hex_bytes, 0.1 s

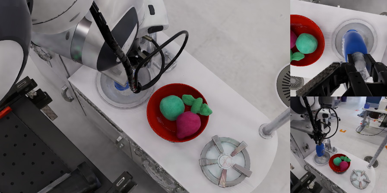R -48 819 375, -1 100 -1, -84 -1 54, 25. Camera 1036, 0 94 33, 100 0 0

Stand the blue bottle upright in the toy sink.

7E083984A800800800FED
